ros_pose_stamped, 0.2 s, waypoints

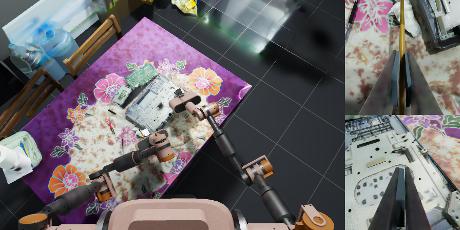R 683 -16 42, 69 35 -64, 46 -89 1, 0. L 410 125 83, 23 26 -94, 51 -85 -11, 5. Camera 50 -18 1307, 38 2 -93, -1 -100 -2
right_pose: {position: {x: 0.6830, y: -0.0165, z: 0.0420}, orientation: {x: -0.879, y: -0.216, z: -0.415, w: 0.098}}
right_gripper: {position: 0.0000}
left_pose: {position: {x: 0.4102, y: 0.1248, z: 0.0825}, orientation: {x: -0.951, y: -0.251, z: -0.149, w: 0.099}}
left_gripper: {position: 0.0046}

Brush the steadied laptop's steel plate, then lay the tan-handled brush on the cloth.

right_pose: {position: {x: 0.6821, y: -0.0171, z: 0.0403}, orientation: {x: -0.880, y: -0.215, z: -0.411, w: 0.098}}
left_pose: {position: {x: 0.4484, y: 0.1139, z: 0.0869}, orientation: {x: -0.982, y: -0.124, z: -0.125, w: 0.075}}
left_gripper: {position: 0.0000}
